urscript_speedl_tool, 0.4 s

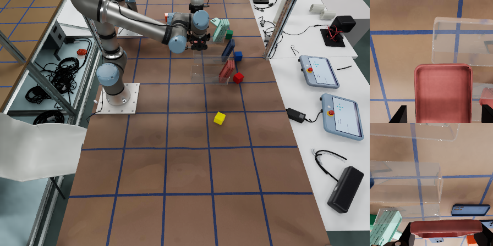R 64 781 1026, -2 82 57, -100 0 -2, 73. L 62 788 1092, 0 94 -34, 100 0 2, 87. Camera 1006, -1 87 50, 100 1 0

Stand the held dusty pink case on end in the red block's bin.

speedl(in_tool([0.099, -0.088, -0.049, -0.37, 0.61, -0.85]), a=5) # right
rq_move(110) # right
speedl(in_tool([0.175, -0.085, -0.013, -0.27, 0.20, -0.86]), a=5) # left
rq_move(1) # left
